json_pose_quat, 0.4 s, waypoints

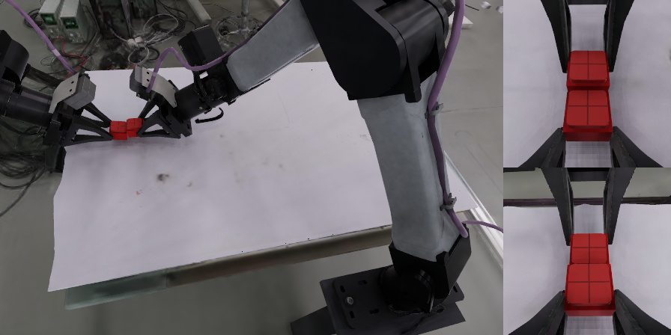R 384 60 34, 0 88 -48, 100 -1 -2, 30. L 385 131 32, -1 -81 -58, -100 0 2, 30. Camera -24 -23 460, 53 -21 -82, -22 -97 11
{"right": {"position": [0.384, 0.060, 0.034], "rotation": [0.366, -0.615, -0.602, -0.354], "gripper": 0.030}, "left": {"position": [0.385, 0.131, 0.032], "rotation": [0.330, 0.632, -0.626, 0.315], "gripper": 0.030}}

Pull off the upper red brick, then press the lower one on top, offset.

{"right": {"position": [0.383, 0.055, 0.012], "rotation": [0.366, -0.628, -0.595, -0.342], "gripper": 0.018}, "left": {"position": [0.387, 0.130, 0.047], "rotation": [0.331, 0.634, -0.623, 0.316], "gripper": 0.018}}
